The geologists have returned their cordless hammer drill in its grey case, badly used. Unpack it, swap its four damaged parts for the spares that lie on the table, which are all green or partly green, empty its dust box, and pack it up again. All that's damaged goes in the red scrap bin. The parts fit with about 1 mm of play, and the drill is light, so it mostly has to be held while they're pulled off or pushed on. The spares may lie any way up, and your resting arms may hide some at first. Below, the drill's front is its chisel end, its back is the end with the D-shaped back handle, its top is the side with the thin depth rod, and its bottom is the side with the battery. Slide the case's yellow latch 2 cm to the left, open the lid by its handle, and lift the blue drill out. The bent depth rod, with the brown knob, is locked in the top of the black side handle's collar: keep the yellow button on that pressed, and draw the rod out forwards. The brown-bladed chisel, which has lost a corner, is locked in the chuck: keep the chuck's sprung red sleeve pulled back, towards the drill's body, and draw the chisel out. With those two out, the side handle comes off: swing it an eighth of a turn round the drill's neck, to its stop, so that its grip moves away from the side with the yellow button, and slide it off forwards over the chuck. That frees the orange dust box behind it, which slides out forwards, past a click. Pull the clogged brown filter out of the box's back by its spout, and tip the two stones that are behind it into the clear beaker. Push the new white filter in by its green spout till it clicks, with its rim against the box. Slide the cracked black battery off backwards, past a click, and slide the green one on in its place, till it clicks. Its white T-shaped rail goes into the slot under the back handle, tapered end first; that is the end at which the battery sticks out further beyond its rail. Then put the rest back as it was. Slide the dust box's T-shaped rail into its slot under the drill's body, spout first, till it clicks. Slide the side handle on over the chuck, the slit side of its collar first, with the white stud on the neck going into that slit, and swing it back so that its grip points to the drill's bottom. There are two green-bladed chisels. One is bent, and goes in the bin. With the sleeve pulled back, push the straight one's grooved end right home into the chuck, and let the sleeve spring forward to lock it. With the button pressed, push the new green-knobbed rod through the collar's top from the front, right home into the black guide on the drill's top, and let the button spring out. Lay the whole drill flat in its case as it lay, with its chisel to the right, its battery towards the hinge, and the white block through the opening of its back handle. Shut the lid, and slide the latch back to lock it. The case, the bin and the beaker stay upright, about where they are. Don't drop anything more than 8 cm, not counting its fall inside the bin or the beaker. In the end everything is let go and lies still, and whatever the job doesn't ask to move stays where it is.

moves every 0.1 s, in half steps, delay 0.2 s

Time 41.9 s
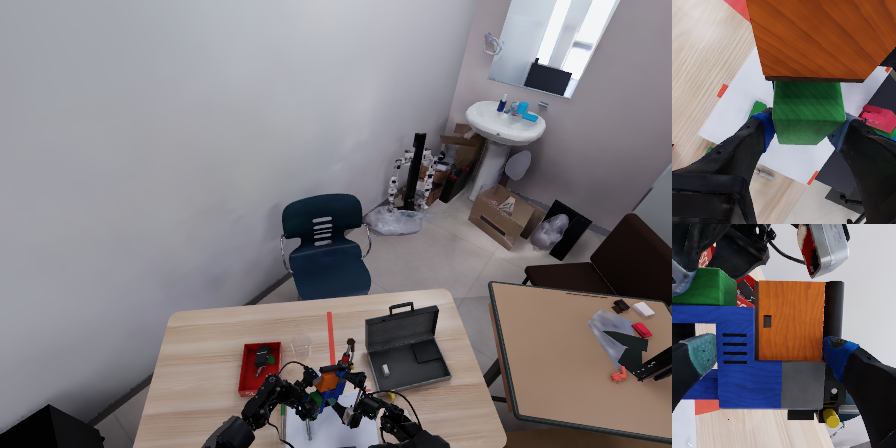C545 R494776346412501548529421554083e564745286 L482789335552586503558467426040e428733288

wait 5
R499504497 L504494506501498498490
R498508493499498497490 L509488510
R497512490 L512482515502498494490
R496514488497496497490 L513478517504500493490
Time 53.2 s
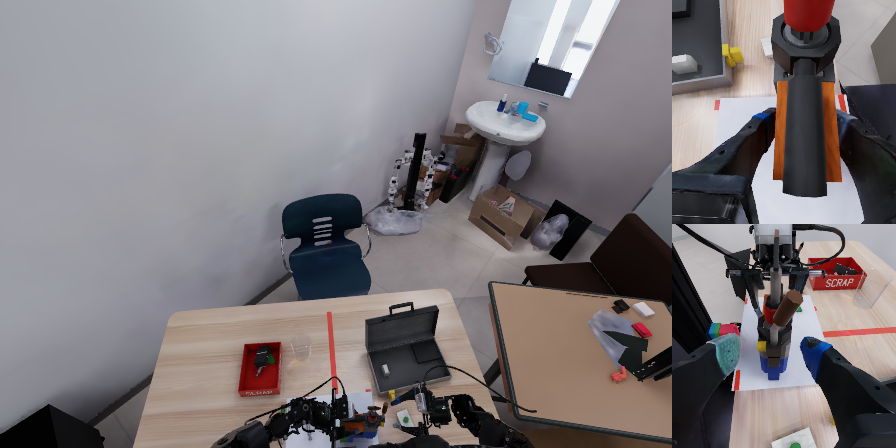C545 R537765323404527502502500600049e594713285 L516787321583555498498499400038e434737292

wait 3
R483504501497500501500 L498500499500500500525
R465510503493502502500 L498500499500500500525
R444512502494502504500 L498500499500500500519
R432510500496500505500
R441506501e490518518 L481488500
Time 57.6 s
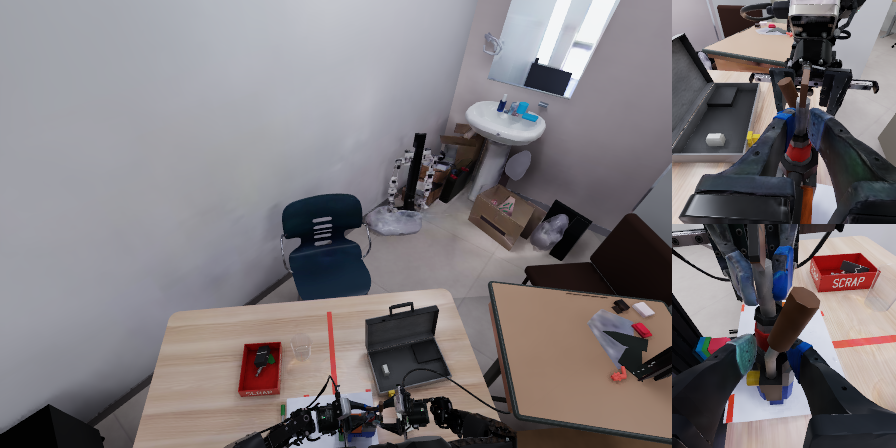C545 R524772324403526502503504600024e591719292 L526762323598509515515499401010e433738286

L501462498
L503448497503500492491
R506502500 L505432498503502491491
R506504502 L507424498505502487491
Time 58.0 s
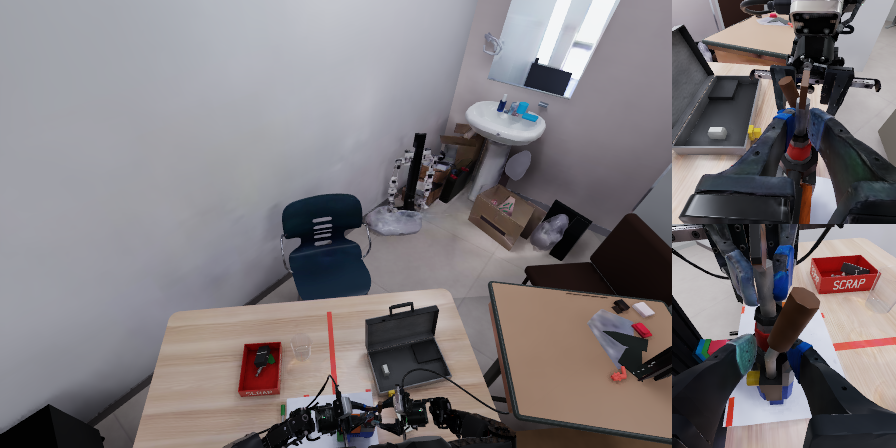C545 R523772324403524501502504600024e590719292 L525762323598515516516499401010e432737285

R506502502 L505440498503502491491
L503466497500502494490
L500486500
L497496503
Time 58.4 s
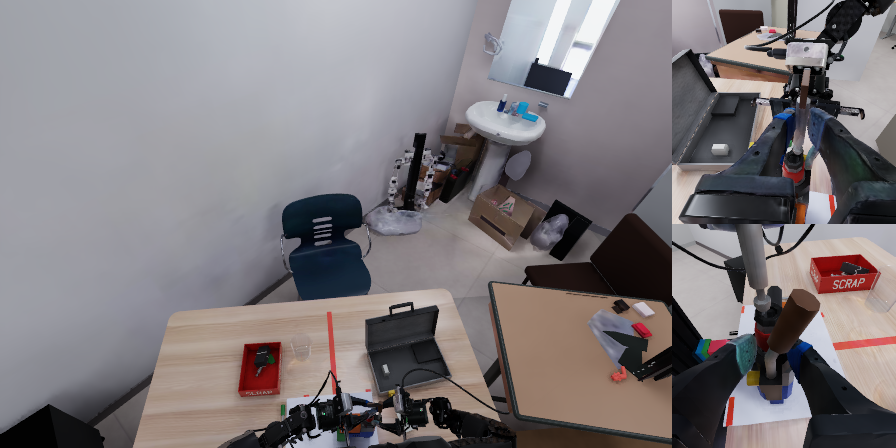C545 R523772324403525502503504600024e590719292 L526750322599508515515500401010e430736286

L497496503
L497496501
L497496501
hold
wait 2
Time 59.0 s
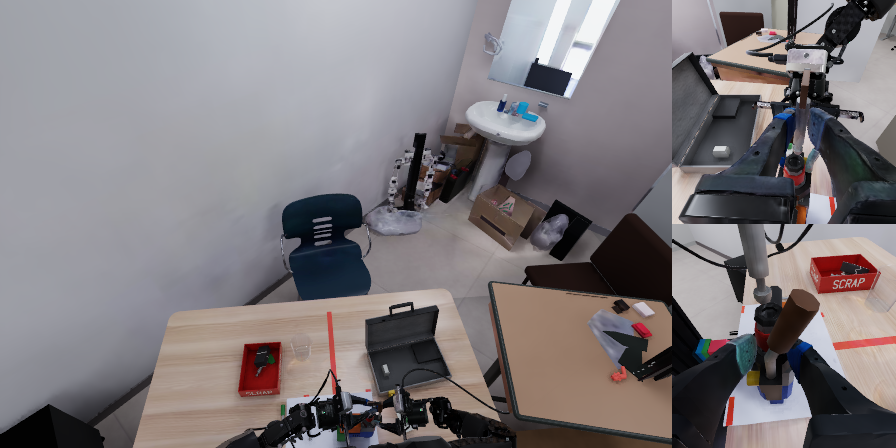C545 R523772324403525502503505600024e590719292 L526750323599508515515500401010e430736286

hold
R501494498 L482506511496492507490
R500490500 L463512523491484514490
R498488499 L433524542485472525490
R494486498 L414530553480464533490
R496488499499500502527 L395536561478458535490
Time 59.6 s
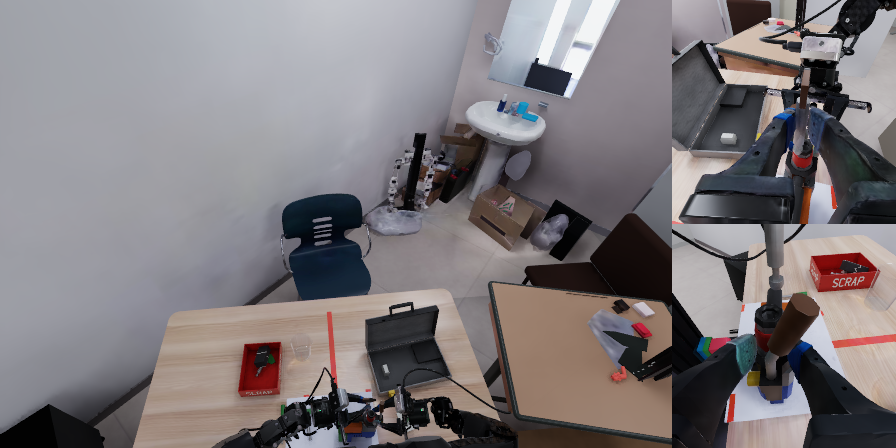C545 R524771324404526502503504600024e591718292 L519752327595518523525495403010e426732284

R496492499499500502527 L388536561478458533490
R494492500501500504520 L382540566478460528490
R492490499500500506500 L383542564480462523490
R499498497498500512500 L378546566480462521490
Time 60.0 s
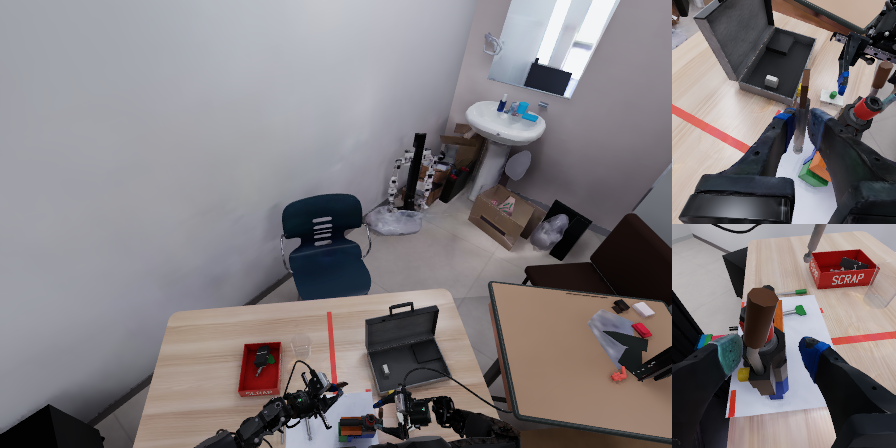C545 R525771324404528502503504600048e592717291 L501759338581541541549489414010e420725281

R510508495499500516500 L376548565480462521490
R521524494501500517500 L376550565482462517490e501502498
R526532492499502516500 L378552566482462515490e507514504
R522528493497502514500 L381558563480462508490
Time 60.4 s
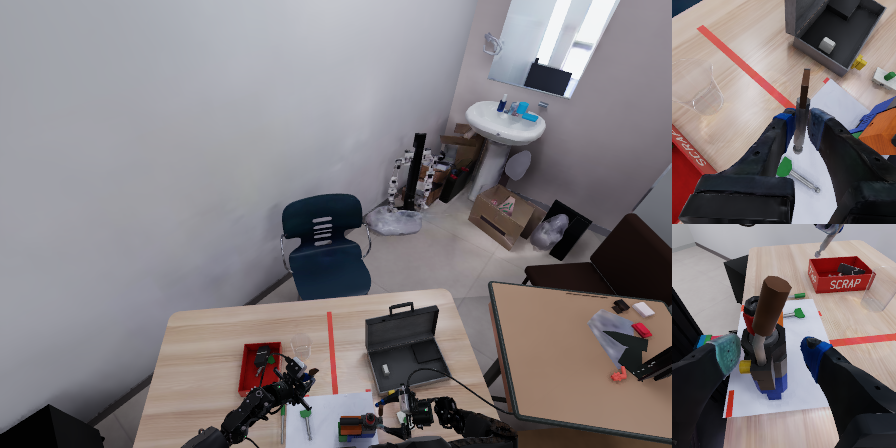C545 R528773324402521502503503600049e590720292 L475768352560560553573487433010e417721281

R517526493499500508500 L388564557480464504490
R511524493 L384564560482464504490
R504524493501498492500 L384564560482464504490
R501522490499498489500 L405562550486470504490
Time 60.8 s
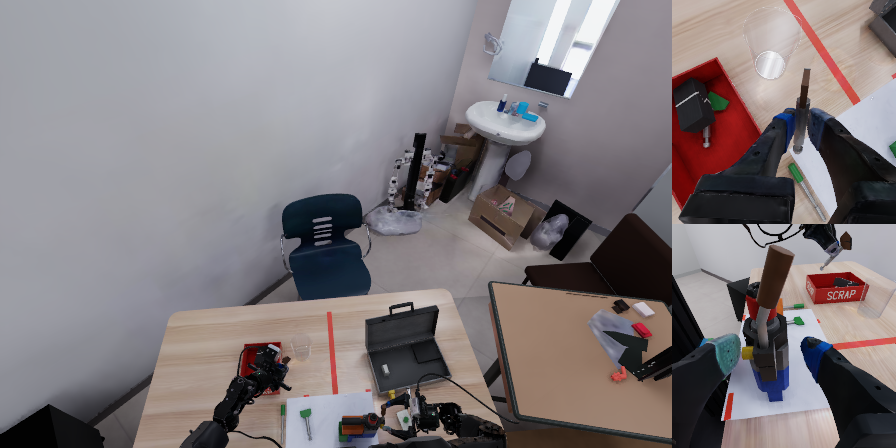C545 R531774324400509504504504600050e587724293 L455778362545569557586483452010e420723284

R499522489499498489500 L424564537489474502490
R498522489499498491500 L457570519491486501490
R499522489499498491500 L480576508496492501490
R499522489499498491500 L496568499
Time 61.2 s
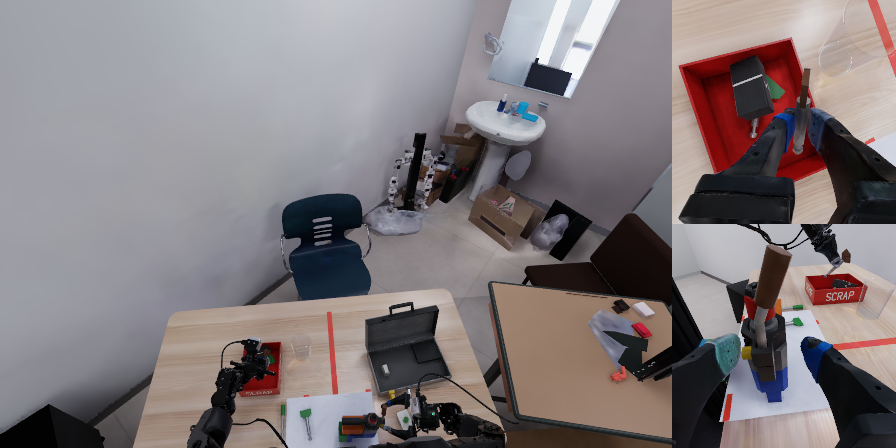C545 R531774324400509504504504600050e587724293 L437791372533574559594481471010e426728293

R501522490499498491500 L497556497
R499522489499496491500 L496530499
R499522489499498491500 L498512499
R501524490499498489500
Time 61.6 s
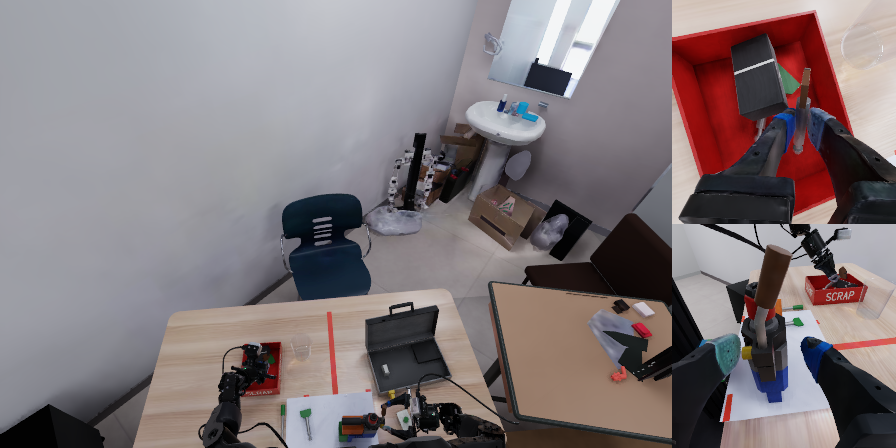C545 R531774324400509504504504600050e587724293 L436800372532575558594481472010e431732298

R501522490499498489500
R499522489499496491500 L503502499
R499522489499496491500 L503502499
R501522490499498491500
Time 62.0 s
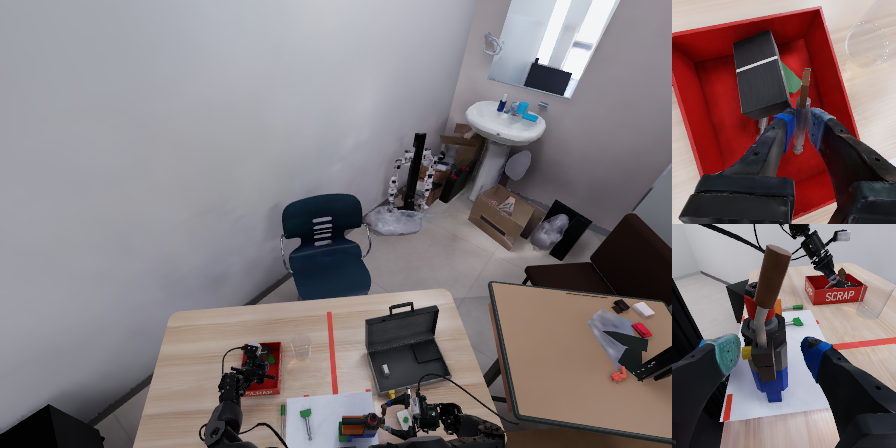C545 R531774324400509504504504600050e587724293 L436801372532575558594481473010e432732298

R501522490499498489500
R499522489499496489500
R498522489499496491500
R499522489499498491500
R501522490499498491500
R500514487499498491510 L500500500500500500519
R501506485499498491510 L500500500500500500519
R496506482505494491506 L501500498500500500515
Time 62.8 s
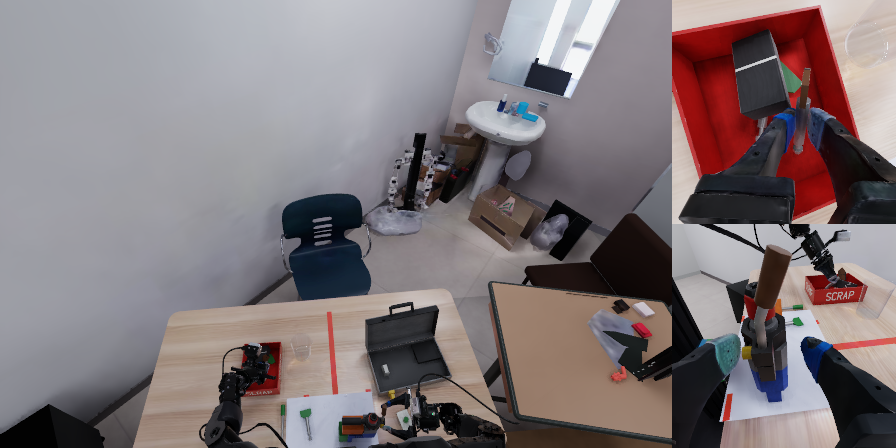C545 R531774324400509504504504600052e587724293 L436801372532575558594481473011e432732298

R491508484511492493500 L498498499
R489510490507494498500 L496496501
R489508494 L498496499
R492506497 L494478494
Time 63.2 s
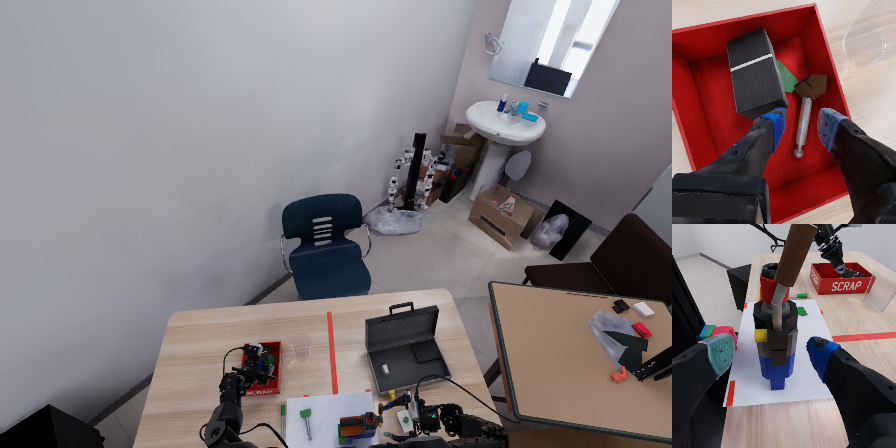C545 R532776322401517501501500600059e588723293 L437801372532575558594481472027e431732298

R492498497 L493458489
R492494497 L510450476503506499500
R492494497 L535452465506512496500
R492494497 L574458449508522490508
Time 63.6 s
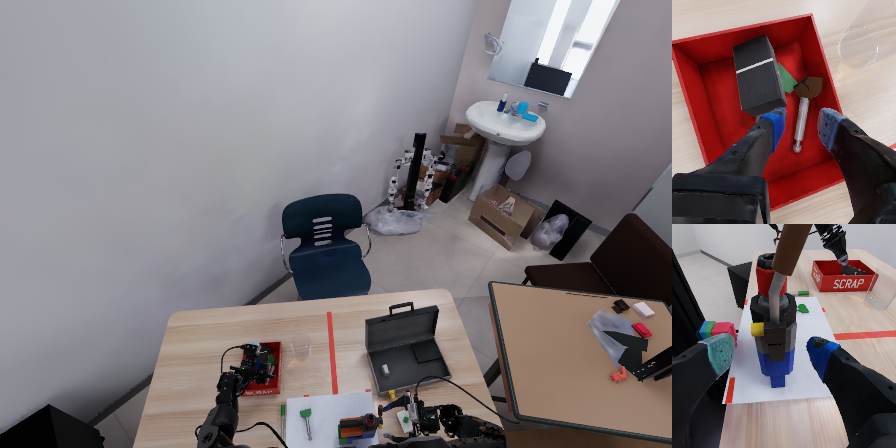C545 R532778322401517501501500600059e587724293 L436794370532574559594482472027e427730293

R492494497 L595458439511526485508
R492496497 L610454432514528484505
R494496498 L611452428516528484500
R496498499 L615450429517530482500
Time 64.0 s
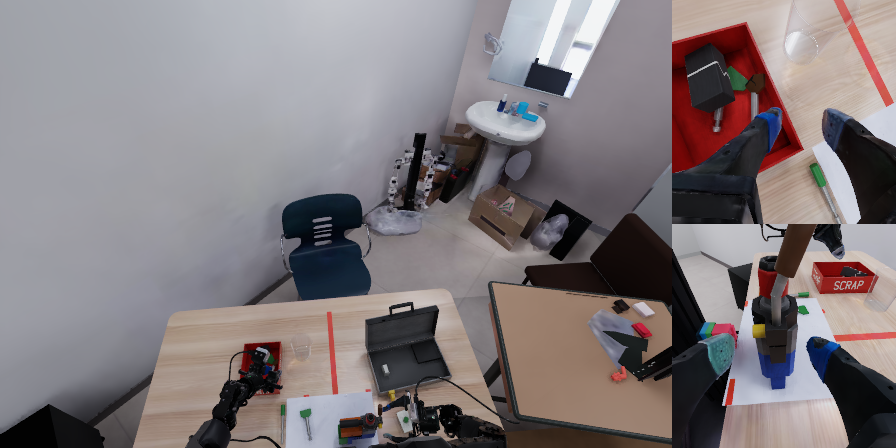C545 R531778321401516501501500600059e587724293 L453786360547566558587477456034e421726283

L613452429514530484500
L611452428514530484500
L612452426516530484500
L613454424514530484500
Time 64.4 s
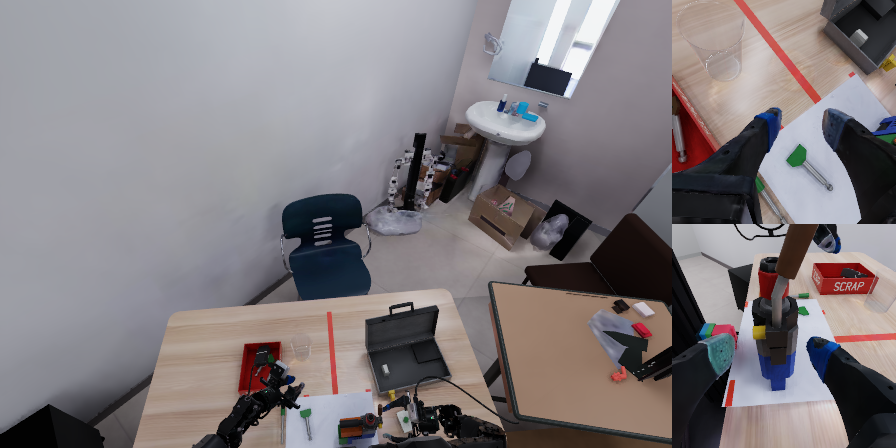C545 R531778321401516501501500600059e587724293 L475776347565552555573474437035e419724277

L612454426512528483500
L611452428515528482500
L616450426515530480500
L609452429513528481500
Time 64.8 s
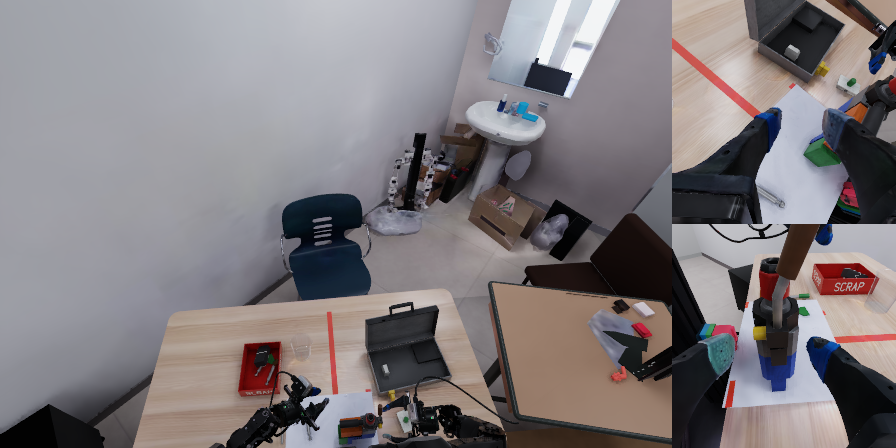C545 R531777321401516501501500600059e587724293 L496767333580540545557476421035e420726275

L603454434512526483500
L588470454508518488500e542548495
L577484471505514491500e549550500
L558500492501506496500
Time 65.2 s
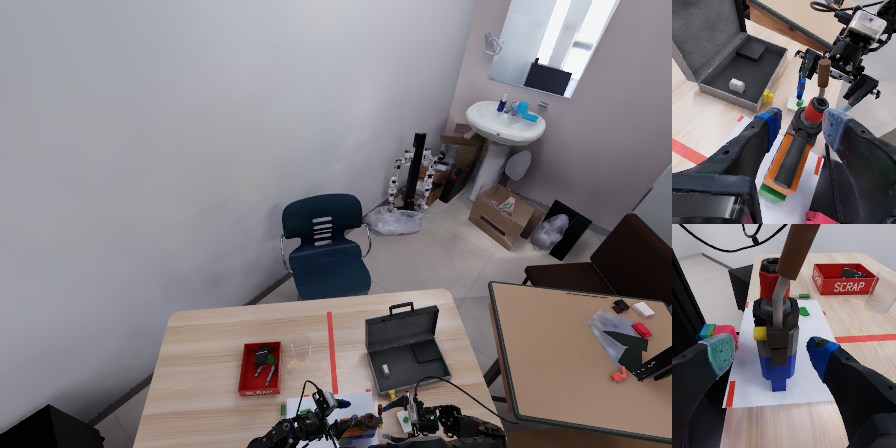C545 R531777321401516501501500600059e587724293 L514760323590528535541478411035e425732275

L542508506
L521512507
L507506504
L497506501
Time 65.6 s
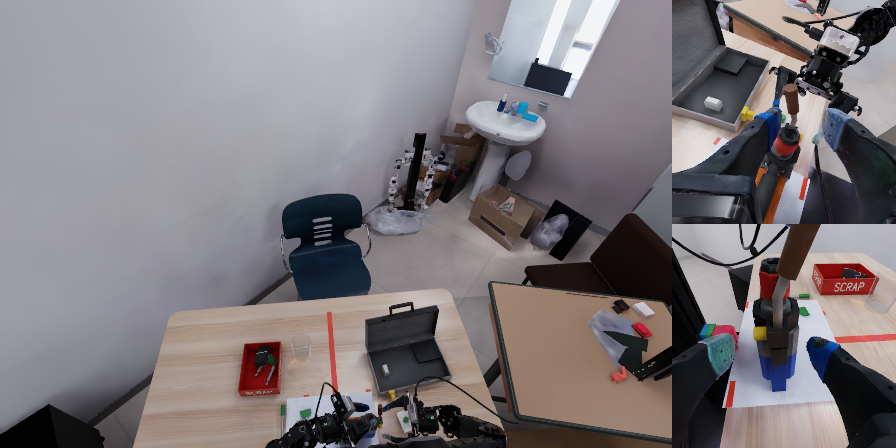C545 R531777321401516501501500600059e587724293 L525758321592524531536478409035e432739275

L498504499
L498504499
L498504499
L498504499
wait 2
